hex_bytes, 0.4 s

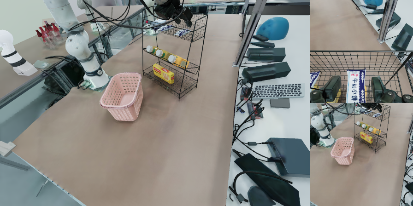R 120 250 745, 50 75 43, 65 0 -76, 54. Camera 655, -9 75 66, 99 12 0

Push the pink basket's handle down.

7337C754C7FC7FE80B22C
